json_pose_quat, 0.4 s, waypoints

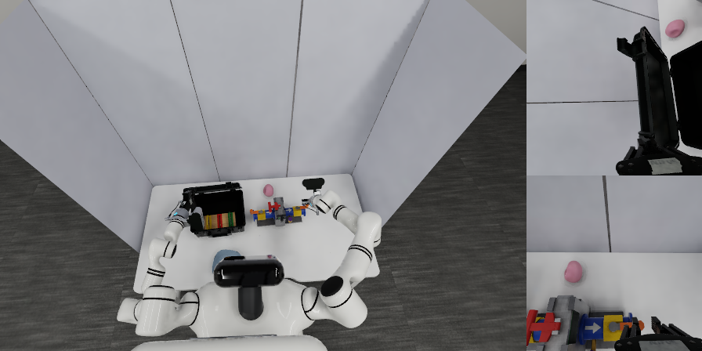R 523 -274 171, 50 3 -86, 7 -100 0, 25. L 510 274 313, 92 -10 -38, -39 -4 -92, 12. Camera -125 -44 1376, 56 -1 -83, -4 -100 -2
{"right": {"position": [0.523, -0.274, 0.171], "rotation": [0.009, -0.965, -0.033, -0.260], "gripper": 0.025}, "left": {"position": [0.510, 0.274, 0.313], "rotation": [0.353, -0.580, 0.596, -0.428], "gripper": 0.012}}

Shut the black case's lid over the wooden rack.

{"right": {"rotation": [0.007, -0.965, -0.032, -0.261], "gripper": 0.026}, "left": {"position": [0.486, 0.268, 0.298], "rotation": [0.358, -0.576, 0.594, -0.434], "gripper": 0.001}}
